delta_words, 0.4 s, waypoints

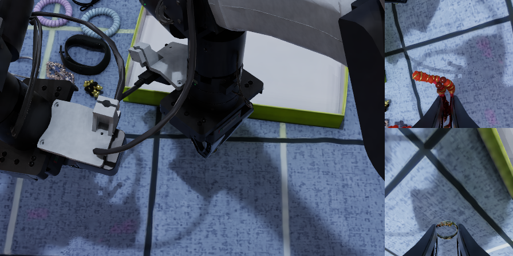R 22 655 384, -2 99 -11, 69 10 72, 22. L -124 621 345, 40 91 9, -26 20 -94, 11. Camera 695, 0 85 52, 100 0 0

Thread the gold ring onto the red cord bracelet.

R right 7 up 56 away 7 tipnear 9 cw 11 tipleft 17 close 4 L right 44 up 9 away 7 tipaway 2 cw 4 tipright 6 close 5
